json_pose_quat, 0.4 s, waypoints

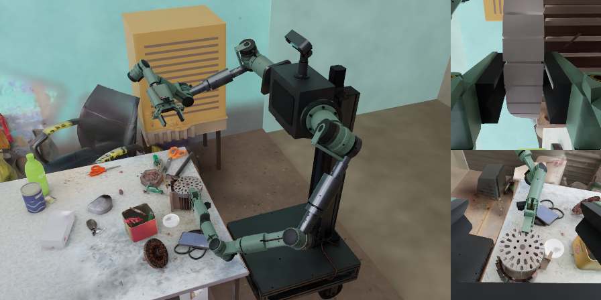R 589 -112 398, -18 85 -50, 98 21 1, 74. L 567 48 115, 0 -100 -2, 0 2 -100, 24. Base. Camera 913 1461 1343, -28 -78 -56, -94 34 0
{"right": {"position": [0.589, -0.112, 0.398], "rotation": [0.385, -0.543, -0.676, -0.316], "gripper": 0.074}, "left": {"position": [0.567, 0.048, 0.115], "rotation": [0.002, 0.000, 0.715, -0.699], "gripper": 0.024}, "base": [0.000, 0.000, 0.000]}

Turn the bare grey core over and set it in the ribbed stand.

{"right": {"gripper": 0.075}, "left": {"position": [0.567, 0.048, 0.109], "rotation": [0.002, 0.000, 0.714, -0.700], "gripper": 0.000}}
